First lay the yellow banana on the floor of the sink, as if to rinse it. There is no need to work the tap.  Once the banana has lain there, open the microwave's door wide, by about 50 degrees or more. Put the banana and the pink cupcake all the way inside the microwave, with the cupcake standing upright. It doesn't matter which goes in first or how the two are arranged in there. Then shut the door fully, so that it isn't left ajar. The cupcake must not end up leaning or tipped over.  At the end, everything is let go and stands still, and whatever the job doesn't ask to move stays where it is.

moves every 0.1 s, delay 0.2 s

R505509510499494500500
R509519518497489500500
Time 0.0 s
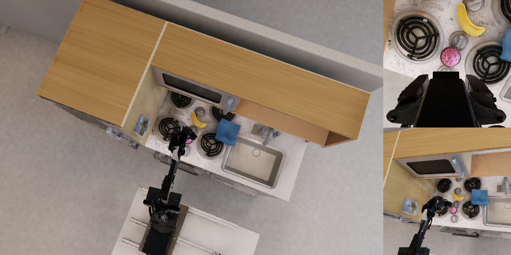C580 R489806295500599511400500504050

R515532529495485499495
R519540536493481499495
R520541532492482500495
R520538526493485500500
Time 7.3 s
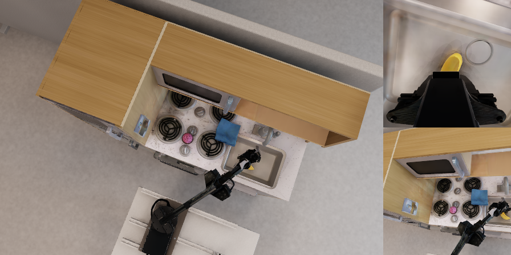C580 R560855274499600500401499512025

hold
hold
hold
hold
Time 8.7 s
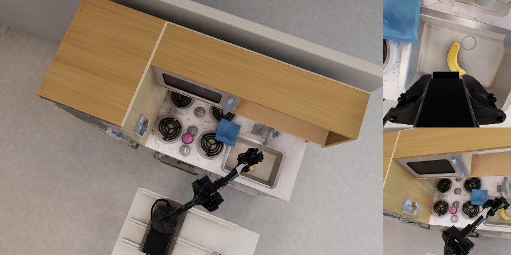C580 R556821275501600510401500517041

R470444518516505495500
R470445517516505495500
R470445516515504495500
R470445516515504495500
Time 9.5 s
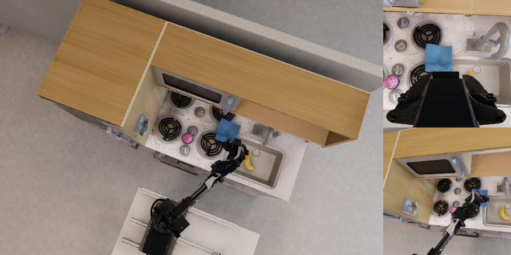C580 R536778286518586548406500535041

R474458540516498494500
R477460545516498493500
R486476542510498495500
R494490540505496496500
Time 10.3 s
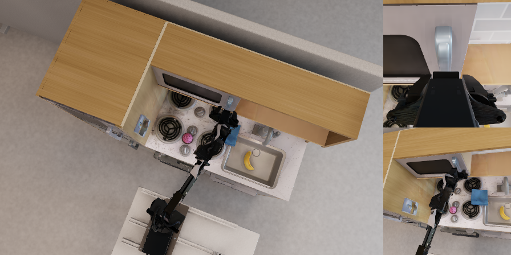C580 R528755312528563572407498537041

R496502502
R497501502
R497501502
R497501502
R497501502
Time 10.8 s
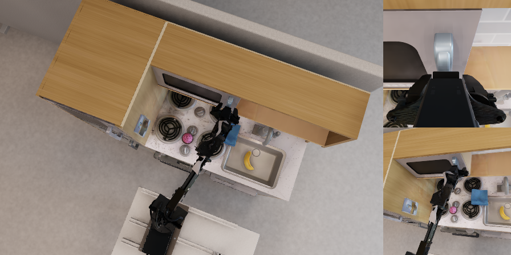C580 R529756314528563572407498537041

hold
hold
hold
hold
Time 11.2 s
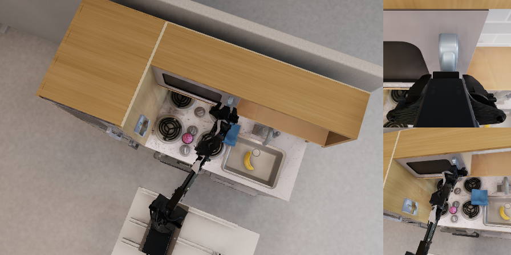C580 R528756314527564572407499537041

R500500500499500500460
R500500499499500500460
R500500500500500500474
R499501500500500500485
R499501500500500500484
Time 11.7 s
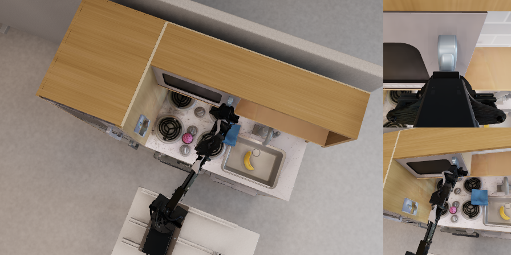C580 R528756314528564572407499537017

R499501500500500500484
R497500495500502500490
R495500491500504501490
R489500482499508501490
R485501473499512501490
R477500467499515500490
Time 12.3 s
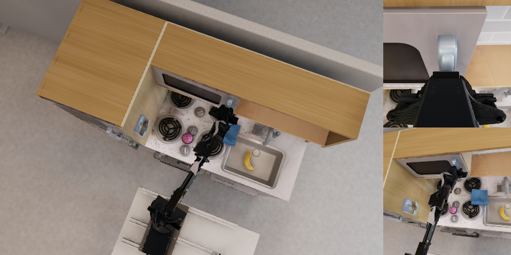C580 R527756312531564570409499541017

R472499463499517500490
R465498462500518501490
R461498461500519501490
R455498463499520501490
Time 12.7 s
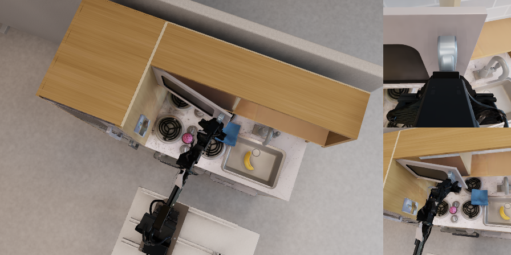C580 R518756299547565560422499562017

R450499465499520502490
R446500471499519502490
R443501475499519502490
R442501480500518502490
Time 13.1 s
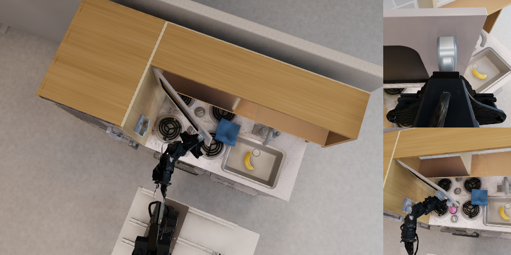C580 R501755284562567541446499584017

R442501484499517502490
R444502488499517503490
R446503491499517503490
R451503495498515503490
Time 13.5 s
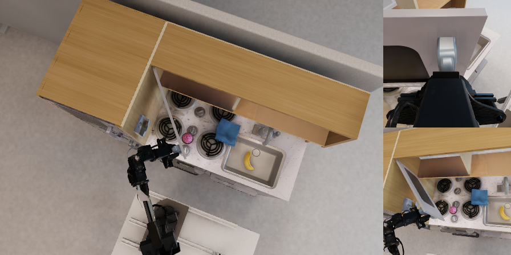C580 R481755276571567520474499597017

R457503497499513503490
R464503499499511504490
R469503501499509504490
R477503501499506504490
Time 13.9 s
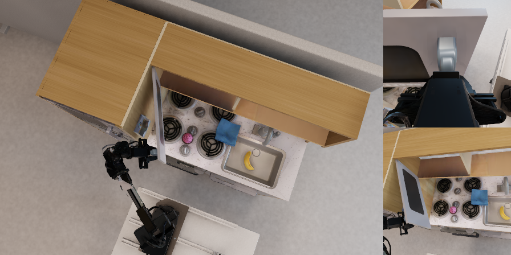C580 R465755274574567503497499600017

R483503501500504504490
R490503499499502504490
R494503499499501504490
R496502499500500504490
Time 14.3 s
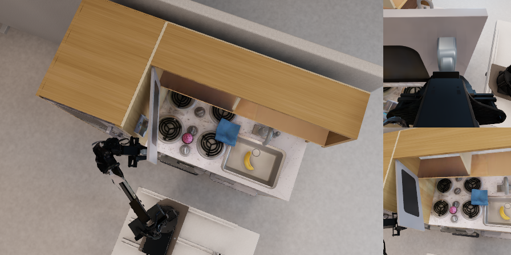C580 R458755274574567496506499600017

R496502499500500504490
R496502498500500504490
R496502498500500504490
R496502499500500503490
R497502499
R497502499
R498502499
R498501499
R499501499
R499502499
R498502500
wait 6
R499501499500500501522
R499501499500501501522
R503498500500500497517
R507497502501500496500
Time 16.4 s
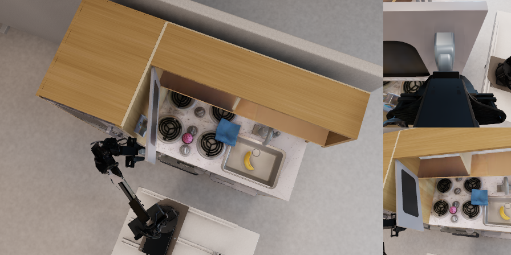C580 R455757274569572495507500600028

R505497502500500497500
R504498501
R503499501
R491498499500494504507
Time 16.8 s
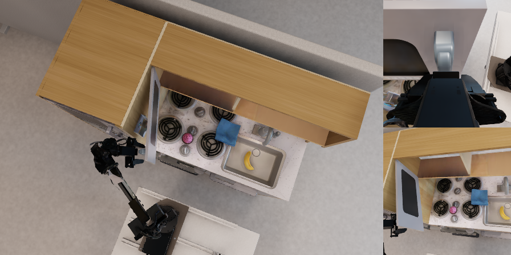C580 R455756274570572496507499600038

R481497498500489509507
R477498490498483515510
R476499483497478519507
R486498475497477520500
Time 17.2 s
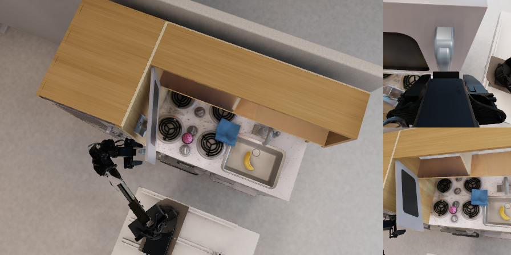C580 R452756273566575500498501600045

R494501468495477519500
R501503466494477518500
R504503467494477518500
R513506469494477517500
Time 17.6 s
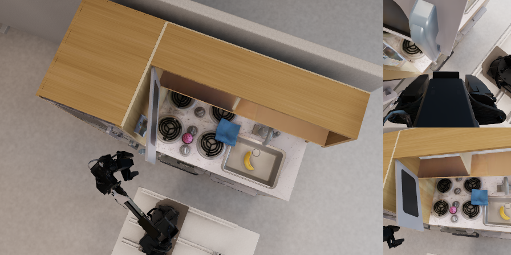C580 R447757264541590511465504594050

R521508472495476516500
R533512479495480511500
R542514485496484508500
R541515491497488506500
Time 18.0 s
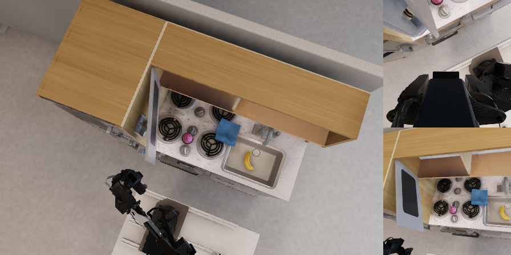C580 R453760251517598512431503572050

R539515496499492505500
R537523505501492503500
R536530512503492502500
R530537522504493501500
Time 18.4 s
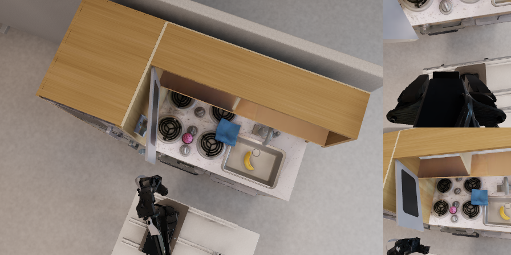C580 R468767249508599511412502548050

R525541530507495499500
R520546533506493498500
R517546533507493498500
R514544532508497499500
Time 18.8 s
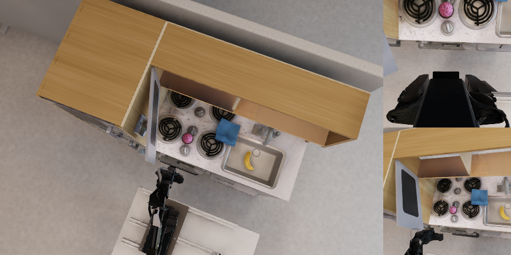C580 R479781259508597523405500532050

R512542531509499499500
R510540529510500498500
R509540527511502498500
R508540527511502498500
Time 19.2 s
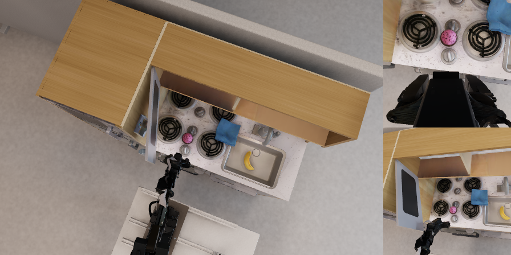C580 R484797274510591540403500525050

R508541527510502498500
R507539525509501499500
R507537523508501499500
R507530518506501498500
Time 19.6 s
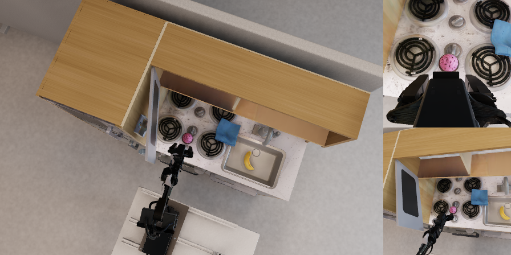C580 R487811287515580558403500525050

R507522514505502499500
R504512508503502500500
R503505503
R503500502
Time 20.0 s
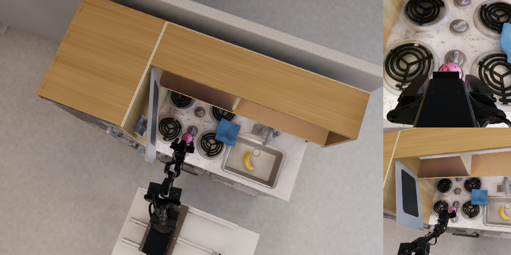C580 R489822293516575564403500525050

R503499502
R503500502
R503500502
R503500501
R502500501
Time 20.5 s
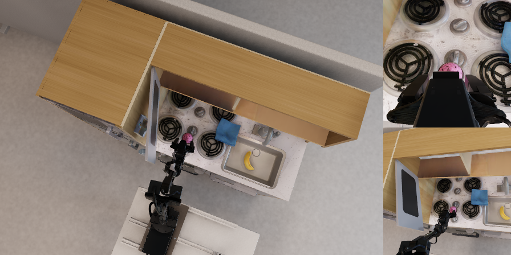C580 R489822293516575564403499525050

hold
hold
hold
hold
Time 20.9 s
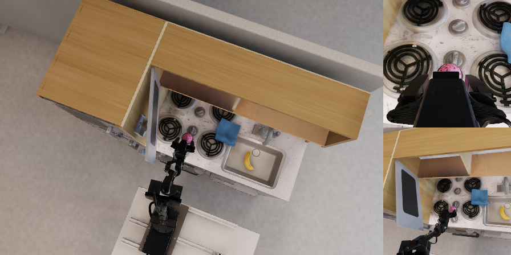C580 R489822294517574565403499526050

R502507505
R504514509
R505516508
R503512505
R502509504
R500508504
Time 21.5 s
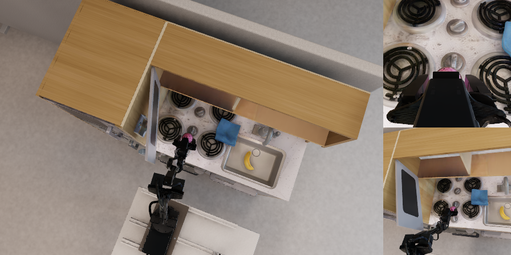C580 R491827297518574565404499527050

R500508504
R500507504
R500507504
R500507504
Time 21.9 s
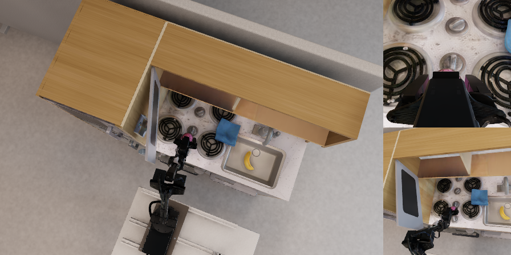C580 R492829298518574565404499527050

R500506504
R500504502499498500460
R499501500500498500460
R499501499500499500464
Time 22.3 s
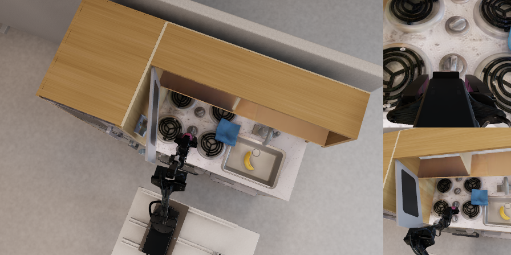C580 R493832300518574565404499527043

R499501499499499500465
R499501499499499500465
R499501498499499500465
hold
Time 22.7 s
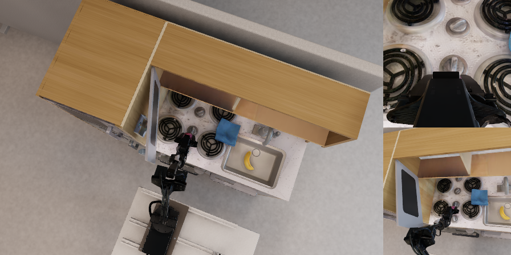C580 R493832300517574565404499527036

hold
hold
hold
R500487501
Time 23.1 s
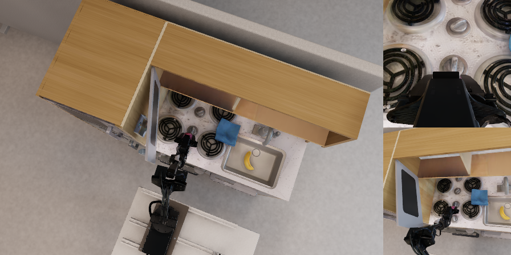C580 R493832300517574565403499526036

R500473501
R501453503
R501439504
R501432505503500499490
R502431506503500499490
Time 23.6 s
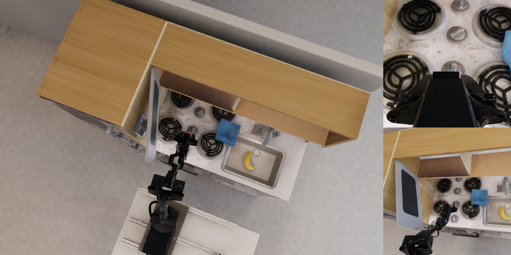C580 R492821301516576563403499526036

R501430510504499499490
R497430512505499501490
R495432516504498500490
R493435520503497499490
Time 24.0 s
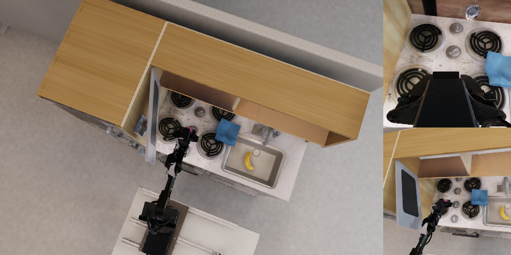C580 R493796302516576563403499526036

R493443530503497499490
R492451537502496499490
R497470545501496500490
R501488551500497500490
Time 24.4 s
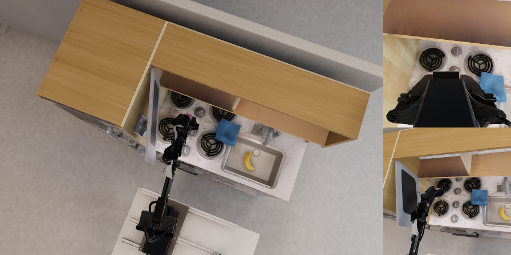C580 R493771311516574566403499525036

R505501551
R505506550
R505507545
R505508541
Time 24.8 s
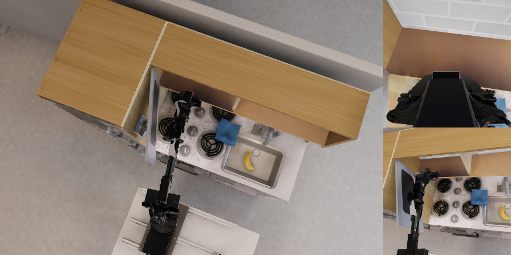C580 R496764331516572567403499524036

R503509532
R502513526
R500514515
R498516507
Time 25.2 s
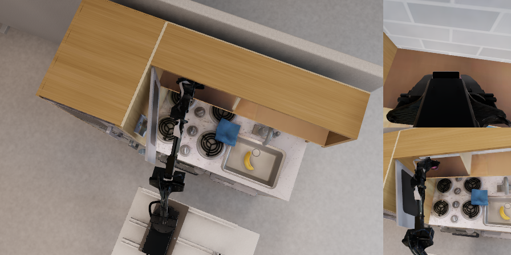C580 R499766346515573567403499523036

R497508502
R497500501
R496500502
R496500502
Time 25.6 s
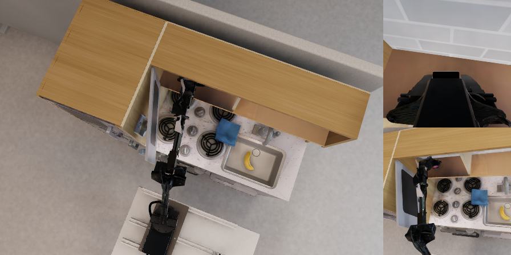C580 R500770348515574566403499523036

R496500502
R498500501
R498500501
R498501501
R498500500
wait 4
R499499500500500500516
R499500500500500500516
R499500500500500501513
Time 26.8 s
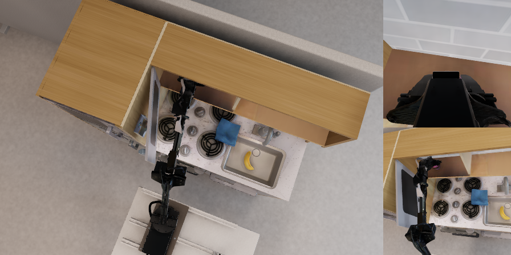C580 R500770348515574566403500523037

hold
hold
hold
hold
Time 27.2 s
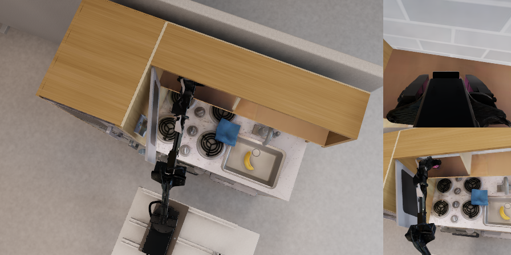C580 R499770348515574566403499522050

R498489492
R496478484
R495480471499501500500
R494487461498502500500
R494496454497504500500
R494497452499505500500
